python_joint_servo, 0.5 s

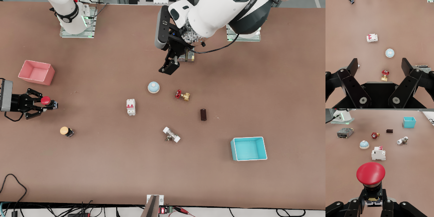R joints -2 31 -17 -100 55 90 -138, 581 -480 190, -14 82 -56, 99 15 -2, 31. L joints -45 10 7 -93 -28 117 65, 482 21 418, -3 -46 -89, -100 7 0, 88. Camera 868 28 1041, -31 0 -95, -2 100 1
right.servo_j([-0.028, 0.534, -0.293, -1.739, 0.961, 1.576, -2.413])
right.gripper.move(0.031)
left.servo_j([-0.783, 0.182, 0.128, -1.617, -0.490, 2.043, 1.135])
left.gripper.move(0.088)

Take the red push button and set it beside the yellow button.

right.servo_j([-0.073, 0.734, -0.281, -1.619, 0.991, 1.601, -2.509])
right.gripper.move(0.000)
